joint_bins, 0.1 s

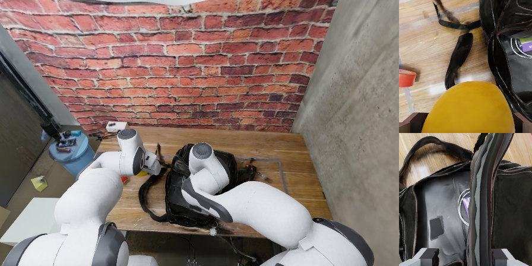R joints 31 -13 3 -144 -5 142 15, 404 8 304, 20 5 -98, 91 -39 17, 46. L joints 7 -15 -3 -146 -1 131 67, 428 280 275, -1 -1 -100, -30 -95 1, 65. Camera -47 -3 1146, 64 1 -77, 3 -100 1

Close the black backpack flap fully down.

122 126 140 122 109 133 150 148 128 128 128 128 128 128 128 200
